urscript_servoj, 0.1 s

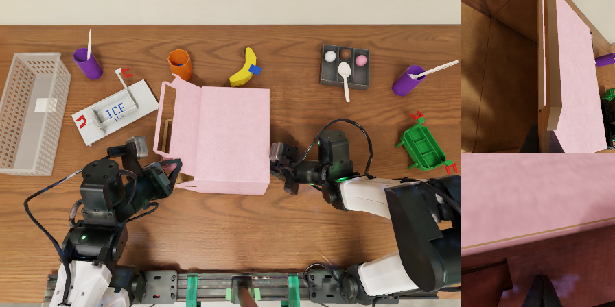R joints 13 99 27 25 -53 -40, 279 -55 52, 23 86 -45, 96 -27 -1, 0. L joints -6 44 21 -9 31 -39, 255 145 157, 68 -56 -47, -3 -67 74, 3. Camera 61 33 788, 33 -1 -94, 0 -100 1
servoj([0.2280, 1.7259, 0.4671, 0.4431, -0.9200, -0.7066]) # right
rq_move(255) # right
servoj([-0.1017, 0.7721, 0.3623, -0.1573, 0.5356, -0.6857]) # left
rq_move(248) # left

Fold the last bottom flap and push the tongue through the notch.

servoj([0.2331, 1.7218, 0.4711, 0.4350, -0.9388, -0.7063]) # right
rq_move(255) # left
